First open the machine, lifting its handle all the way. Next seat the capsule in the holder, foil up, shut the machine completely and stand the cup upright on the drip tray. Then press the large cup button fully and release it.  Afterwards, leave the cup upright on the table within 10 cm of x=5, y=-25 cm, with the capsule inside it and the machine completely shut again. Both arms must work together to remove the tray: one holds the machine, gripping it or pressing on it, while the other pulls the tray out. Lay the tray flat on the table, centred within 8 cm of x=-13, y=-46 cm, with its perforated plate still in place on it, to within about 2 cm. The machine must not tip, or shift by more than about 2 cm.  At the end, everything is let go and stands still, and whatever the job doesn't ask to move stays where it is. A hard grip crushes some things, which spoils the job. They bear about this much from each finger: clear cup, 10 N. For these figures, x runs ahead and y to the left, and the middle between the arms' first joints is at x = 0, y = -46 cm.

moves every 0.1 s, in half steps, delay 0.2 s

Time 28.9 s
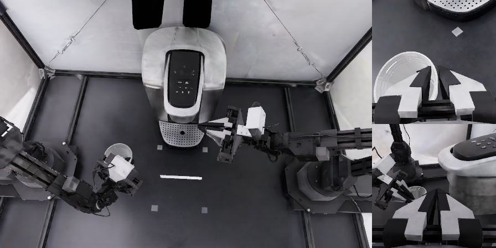C564 R512658321403501525525500597000 L458706312530557577581528448009

R498498496 L490506501
R496496496 L494504502
L496502502
hold
R498496502
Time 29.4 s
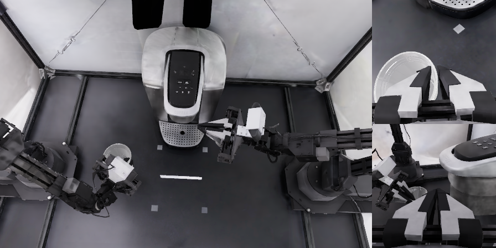C564 R512657320403501524524500597000 L457707312530556577580530447009

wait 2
R485492517500502502500 L500500500500500498540
R472490532500506502500 L500500498500500498540
R468478538500506502500 L502500500500500498540
R474466539498508502500 L500500500500500500520
R486444531500506504500 L500484500500500500508
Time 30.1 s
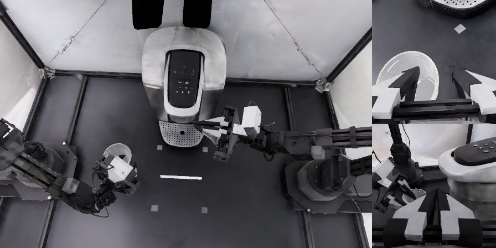C564 R509656322403500525525500597000 L456707312530556577580530448046

R495428520500504506500 L500468500
R502402530503508512500 L502442498
R506376544505510520500 L508424494
R509376564507516522500 L517408479
R512384577507520520500 L524400469
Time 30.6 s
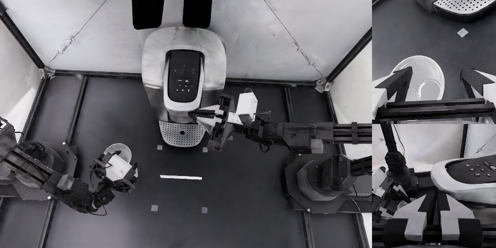C564 R505644328404498528528500596000 L456700312529555578579532448060

R513398593505522516500 L538398468492496494500
R516410605505524514500 L551400471488492493500
R518432607505524510500 L565404485481484489500
R516454603502524506500 L574410496477478487500
R513474595500522502500 L583416508473474485500
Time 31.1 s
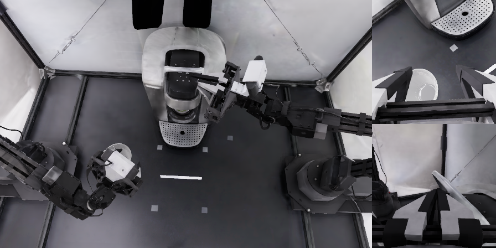C564 R506627342409488539539500592000 L463682306528558576581529448060

R513484589500520502500 L589420511471472484500
R514492579500518502500 L591420513469472484500
R516498573500516502500 L591420515469472484500
R515498563500514502500 L587422523475472483500
R515502557500512502500 L582422530481472485500
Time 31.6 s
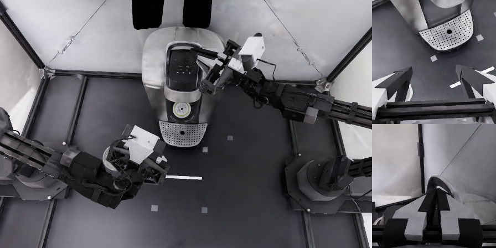C564 R507624358414487550550500587000 L480666307519570568591513461060

R514494541500508502500 L568428544491474486500
R514492529500506502500 L559432555497474486500
R515494519 L546436566505474488500
R516488507498504502500 L538438572511474489500
R516488499498502500500 L530456571514478491500
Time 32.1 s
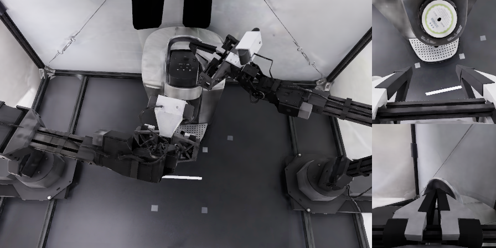C564 R506624363416486552553500585000 L496653315510575566598503482060

R513482489500500502500 L524472569512482491500
R514484491 L515492555506490494500
R512486493 L509502548504496494500
R510492495 L506506536502498492500
R510494495 L503506528502500494500
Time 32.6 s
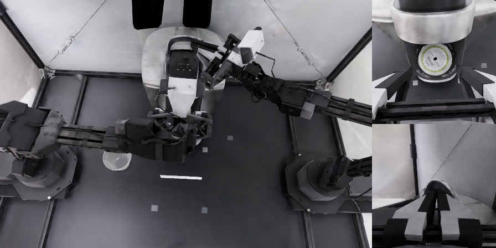C564 R507623362416486553553501585000 L500651326503570571600503493060

R508494496 L503502522502500494500
R510494497 L501498522502498494500
R508496496 L501490518500498492500
R504498498 L501484516500500492500
L499482514500500494500
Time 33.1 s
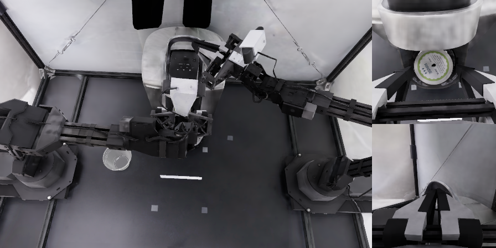C564 R508622362416486553553500585000 L501656329502570572600504493060

L499478512500500494500
L499478510500498494500
L499478512500498492500
L499478510500500492500
L500482506
L500488502
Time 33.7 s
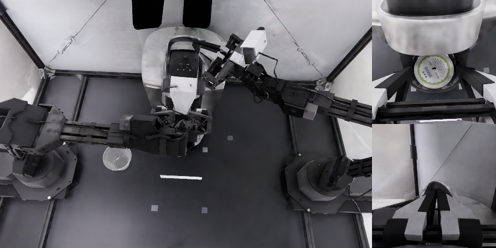C564 R508622362416486553553501585000 L501655330503570572600502493060

hold
L502496498
L502496498
hold
hold
hold
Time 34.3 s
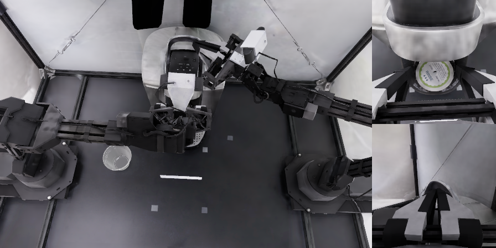C564 R508622362416486553553501585000 L501654331504570572600501493060

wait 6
L500500502500500500484
L500502502500498500484
L500500500500500500490
L500502498500500500495
L500502500500500500495
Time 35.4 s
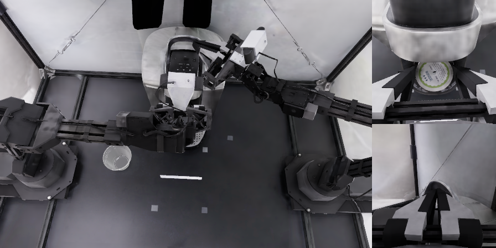C564 R508622362416486553553501585000 L501654331505570572600500493049

L498502500500500502495
L498502500500500502505
hold
L499484488
L497466478
L498454466
L500452454
L495464438498508500500
L486480425494514502500
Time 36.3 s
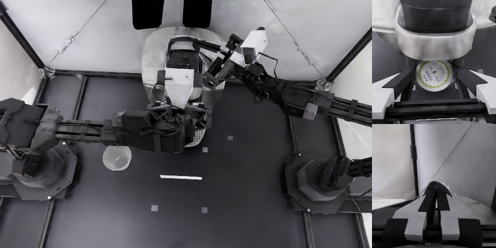C564 R508622362416486553553501585000 L500645327505570572600500494049

R504480502500492500500 L461510412484532505500
R506466504500488500500 L435528407476548507500
R509454512502486498500 L411558443473552511500
R511446515506488500500 L396578473473550515500
R510458530506488500500 L388590502475546519500
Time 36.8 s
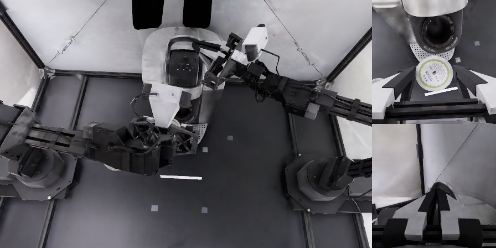C564 R508620361413487547547503588000 L492646312516576562596501473049

R508470540506488498500 L386594512475544519500
R508494566506488496500 L387598518473542519500
R505522586504490494500 L387598516473542521500
R505538598502490494500 L391604514475540521500
R505540600502490496500 L397612514475538521500
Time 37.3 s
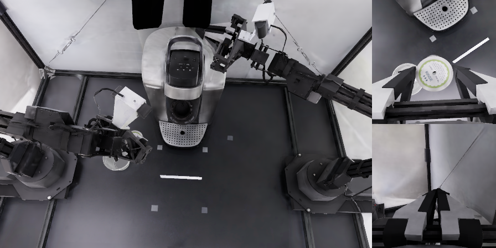C564 R510615368408488538538502593000 L466661312526589538579503438049

R499548562502484498500 L418622508479528517500
R496558528500480498500 L438630505483518515500
R490554497498480498500 L464614500489510511500
R489546483498484498500 L482592499492502508500
R495532488496490498500 L492558496496500506500
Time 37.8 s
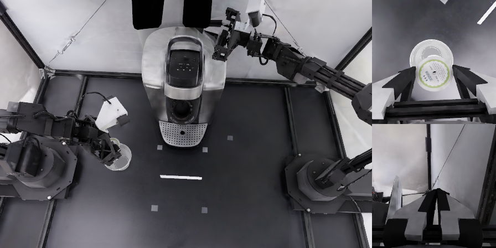C564 R509627380403491524525499597000 L447685315524596518560500420049

R498520498 L496536496496498506500
R502514506 L496524498496498506500
R500510504 L496522498498498508500
R502510508 L494520498498498508500
R502508508 L494522498498498508500
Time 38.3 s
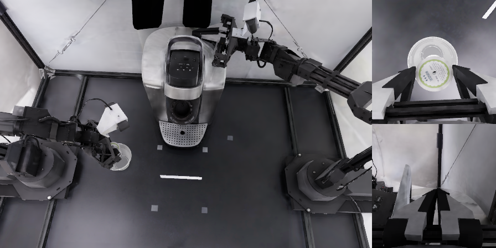C564 R508629378402491519520499598000 L447689315525595517559499419049

R502508508 L496516498498498506500
R502504506 L498508498
R504502506 L498504500
hold
hold
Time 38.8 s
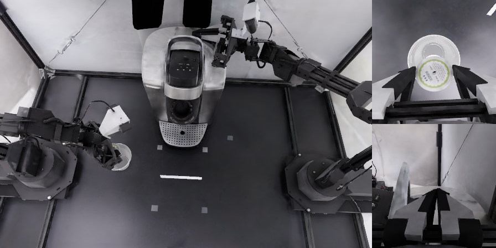C564 R509631378402492520520501598000 L446692315521596517559501420049

hold
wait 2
R497494480500498500500 L502524500
R496486460500494500500 L504552498
R495468436502490502500 L504574498
R494454422504486502500 L504584500
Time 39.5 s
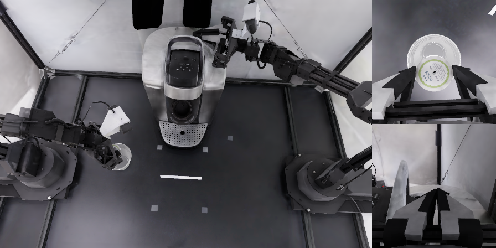C564 R509631378402492520520502598000 L446694315520596516560501420049

R489454402504486496500 L502572498
R482458379503486490500 L502560498
R477472361503484488500 L500532500
R474490357503482486500 L498516498
R477514363501484484500 L494514496498502502514
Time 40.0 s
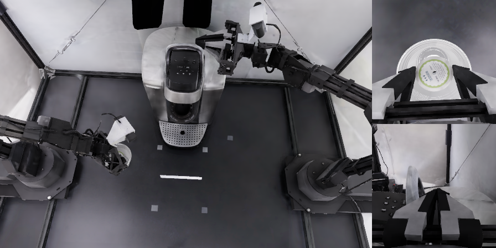C564 R510625362401497516516502599000 L448709315522596517560500420049

R481532373501486482500 L492514496498502504507
R484552389501488482500 L492514498498500504506
R489558400503490484500 L492512498498500504506
R490566424501494484500 L490492497498502504506
R493562440501498488500 L490470497500502504506
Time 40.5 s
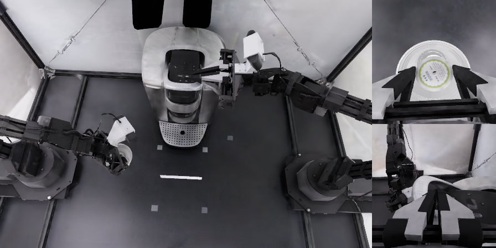C564 R507631340401508508509502600000 L448709315523596517560499420050

R496556458501500490500 L492434502500500502505
R496554466499500490500 L502404506502502498500
R497548474500500492500 L519382527507506484460
R497546478500500492500 L529372549513510473460
R497546482500500492500 L535368564518510467460
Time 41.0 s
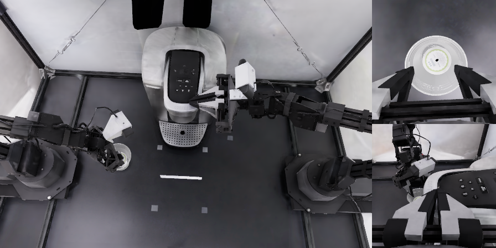C564 R506643330402515508508501600000 L446698316521596517559501419049

R495546486499502490500 L538368570520510465477
R495536490500500492500 L540366572522512465493
R495530490500498492500 L540366574522514465500
R496530492500498492500 L544366574520512463500
R498530492500498492500 L546366576520510463500
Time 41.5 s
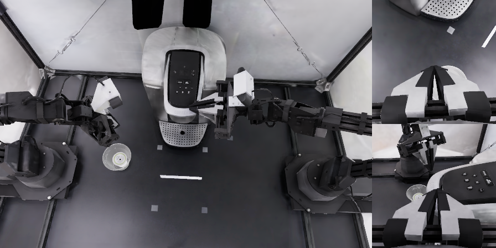C564 R506646329402516510510500599000 L453670332545585527550501414000

R515506489506498500500 L560374581520506463500
R535484486512496507500 L570382582520502461500
R582482492519502513500 L582404582518498465500
R620476498523506517500 L590416581516494467500
R635510509521514511530 L580448568513496477500
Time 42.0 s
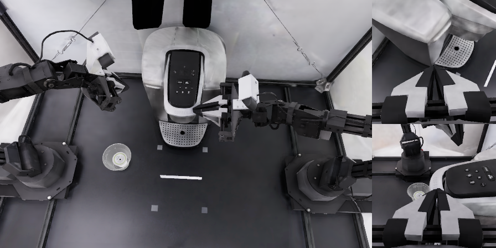C564 R511646327401514509509496600000 L464649348564569535547501412000

R633552515518518503530 L565470557509496483500
R609596522510518493522 L542490540505498490500
R590620527503518486505 L529496526506498492500
R564640531493516478500 L519494515506500492500
R544650534485512475500 L512496505504500494500
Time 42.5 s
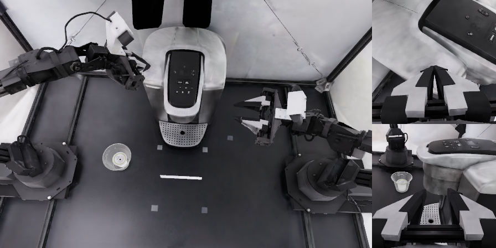C564 R538654330403508522521484596030 L477645361569560541551501414000

R518658535474506471500 L504498504
R504658536470502472500 L502504502
R486660535471498474500 L502508500
R474656533473494475500 L502514500
R454642537481488483500 L502512500
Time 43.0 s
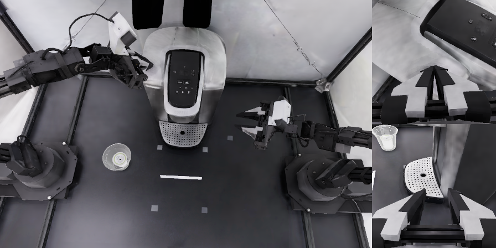C564 R545690339409533526525494597030 L479646362570557542551501414000

R442632535487486489500 L502510500
R443604525496486496500 L502514500
R449578513500486500500 L502512500
R464542502502488502500 L502512500
R480516497502492502500 L502512500
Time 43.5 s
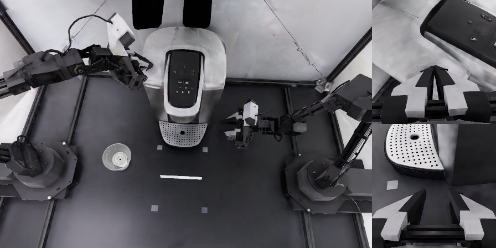C564 R536715346411543517519502598030 L479646362571556543551501414000

R490502495502494500500 L502512500
R492498492 L502512500
R494500492 L502512500
R494500492 L502512500
R496498496 L502512500
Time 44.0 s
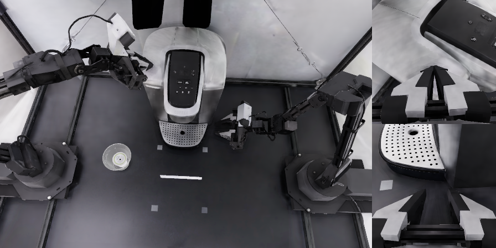C564 R533719347411543514516501599030 L479646362571556543551500414000

L502512500
L502512500
L502512500
L502512500
L502512500
L502512500
L502512500
R486504503 L502512500
R472506501 L502512500
R462506502 L502512500
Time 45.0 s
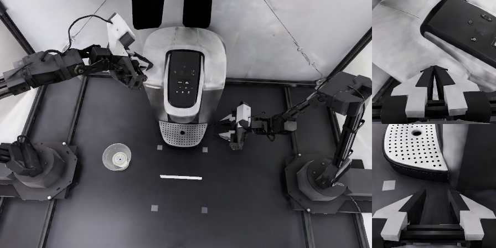C564 R532719346410542513515501599030 L479646362571556543551500414000

R462506502 L502512502
R468502496 L502512500
R473502487500498500500 L502514500
R481502479500494500500 L502512500
R482502471500490502500 L502512500
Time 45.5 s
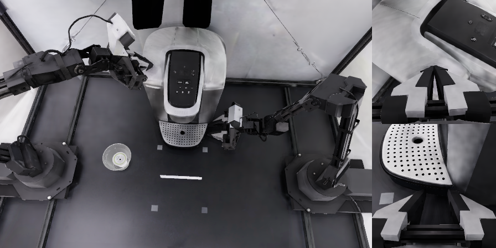C564 R526720346411543513514500599030 L479646362571556543551500414000

R480498461500486502500 L502512500
R477496453500480502500 L502512500
R475498443500478502500 L502512500
R473498435500474502500 L502514500
R470498429498474502500 L502512502
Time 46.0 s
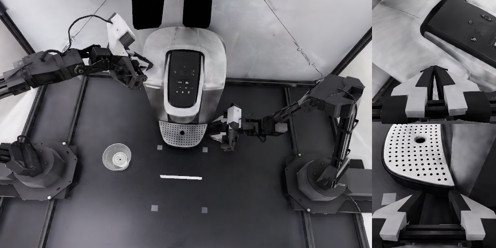C564 R525720345410543511513500599032 L479646362571556543551500414000

R479498447498480500500 L502512500
R486500459498486500500 L502512500
R488498469500490500500 L502514500
R488498471500490500500 L502512500
R490498470498492500500 L502514500
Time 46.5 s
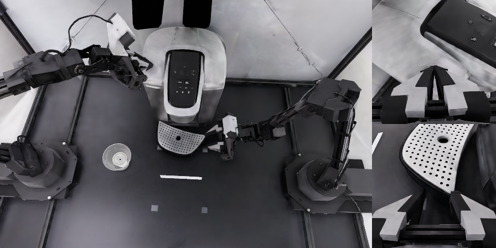C564 R520720333410542497497500600032 L479646362571556543551500414000

R493496480 L502512500
R495498488 L502512500
R498496496 L502514500
R498496496 L502512500
R500498496 L502512500
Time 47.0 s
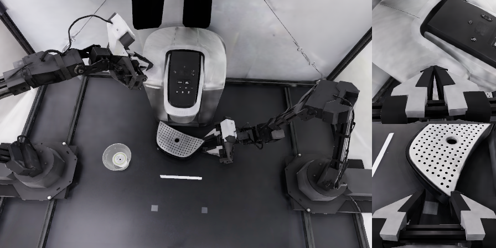C564 R519720329410543494493500600031 L479646362571556543551500414000

R498496496 L502512500
L502512500
L502512500
L502512500
L502512500
L502512500
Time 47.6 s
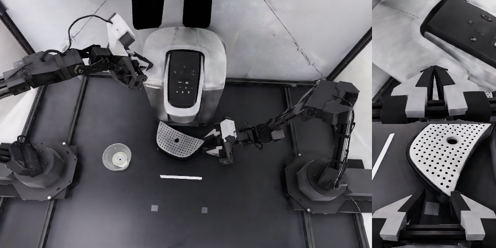C564 R519720329410542493493501600031 L479646362571556543551500414000

L502512500
L502512500
L502512500
L502512500
L502512500
L502512500
R518496507 L502512500
R537490514502504500500 L502512500
R551486521500506500500 L502512500
R558484527500508500500 L502512500
R545478520522500491530 L502512500
R531474510543492480530 L502512500
R512472503555484471518 L502512500
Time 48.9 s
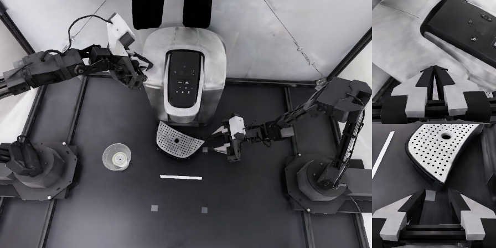C564 R527717331410543496495499600037 L479646362571556543551500414000

R506472502556482469500 L502512500
R492476508556482467500 L502512500
R483480515556482465500 L502512500
R469486522554480463500 L502512502
R461486526554480461500 L502512500
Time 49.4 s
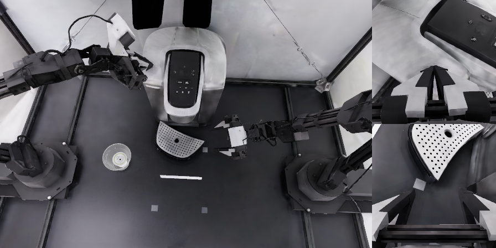C564 R529711332421560507479462590060 L479646362571556543551500414000

R457494526552482457500 L502512500
R455496526550482455500 L502514500
R453500525546484454500 L502512500
R455508526543484450500 L502510500
R455510524539488446500 L502512500
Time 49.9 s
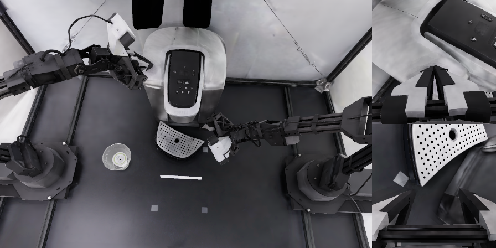C564 R521709337443578526446441560060 L479646362571556543551500414000

R455510524539490444500 L502512500
R455510522537492442500 L502512500
R455508524535492442500 L502512500
R453508527533496440500 L502512500
R455510526531500438500 L502512500
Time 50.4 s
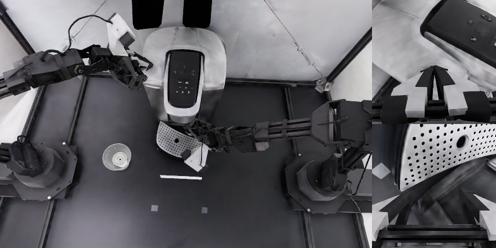C564 R512711341475585546418456537060 L479646362571556543551500414000

R461516526525504443500 L502512500
R465522526521506449500 L502512500
R483528527512506469500 L502512500
R495528524507504488500 L502512500
R493514512 L502512500
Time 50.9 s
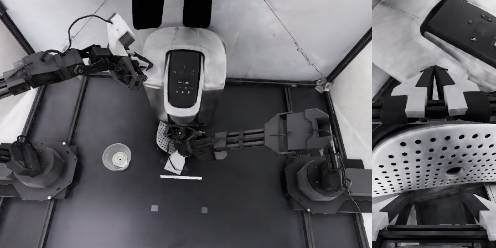C564 R505715345507580559407484533060 L479646362571556543551500414000

R486504501504498500500 L502512500
R473496489502486502500 L502512500
R463496478502474500500 L502512500
R450494463502456500500 L502512500
R445496447502446500500 L502512500
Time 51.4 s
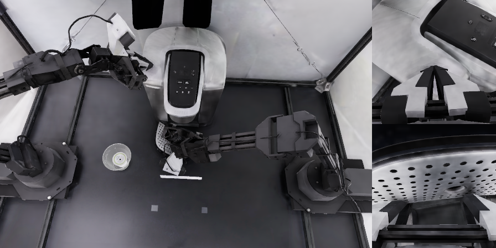C564 R503718345507579561405487528060 L479646362571556543551500414000

R446496433502438500500 L502512500
R452494422502436500500 L502512500
R460492418502442500500 L502514500
R471492415502450500500 L502512500
R487492415502468500500 L502512500
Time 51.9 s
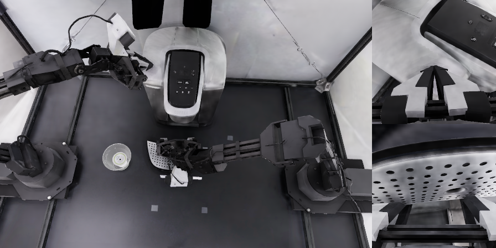C564 R493719333481579558402487486060 L479646362571556543551500414000

R497494414502482500500 L504512500
R505492414502490500500 L502512500
R509494413 L502512500
R511496411 L502512500
R511494413 L502512500
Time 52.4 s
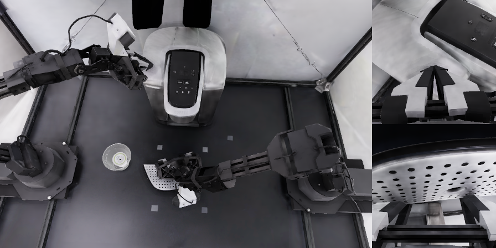C564 R492719317473579556405486472060 L479646362571556543551500414000

R514496417 L502512500
R513496415 L502512500
R512498419 L502512500
R510496423 L502512500
R507496436 L502512500
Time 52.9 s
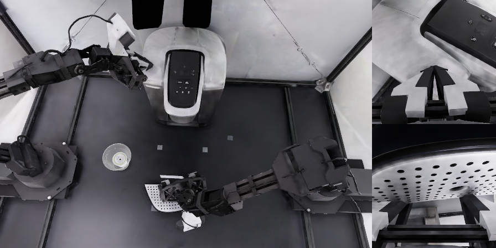C564 R495718300472578555405487472061 L479646362571556543551500414000

R503498442 L502512500
R500500456 L502514500
R498502466 L502512500
R497486490 L502492500
R493470510 L500472500
